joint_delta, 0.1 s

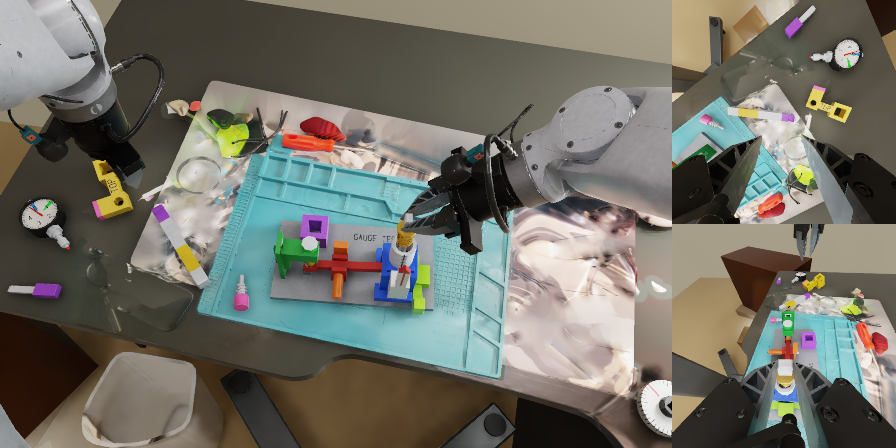R joints 29 -73 -69 -84 99 -20 48, 425 -2 185, -11 73 -68, 99 11 -4, 15. L joints -41 -57 88 -75 89 -34 47, 455 393 169, -1 0 -100, 62 78 -1, 46. Camera 83 40 790, 47 7 -88, 16 -99 0

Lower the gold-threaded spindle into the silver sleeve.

R509505497485501503490485 L500500500500500500500501
